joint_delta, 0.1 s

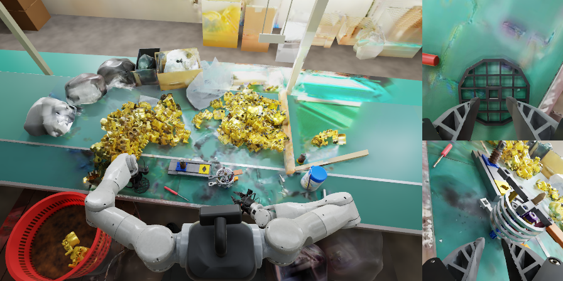R joints -17 -21 -48 -128 29 6 -38, 301 -112 95, 66 51 -54, 75 -46 48, 24. L joints 10 -31 23 -65 -18 15 -56, 430 436 44, 0 0 -100, -97 -23 0, 32. Camera -119 31 1310, 54 -2 -84, -5 -100 -1

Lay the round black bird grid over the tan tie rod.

R500500500500500500500499 L531478500533488487522501
